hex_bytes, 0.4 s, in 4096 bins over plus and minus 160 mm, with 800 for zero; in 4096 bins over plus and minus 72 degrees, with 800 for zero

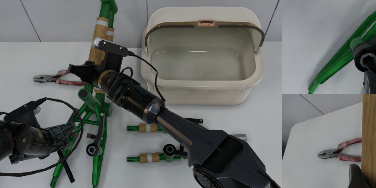R -175 682 520, -50 54 68, 80 59 11, 32. L -255 720 317, 7 94 34, 88 -21 42, 10. Camera 852, -5 84 54, 100 5 0

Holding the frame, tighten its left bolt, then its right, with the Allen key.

800800800800800800FFF80B7E88027F97FD9D1FFF
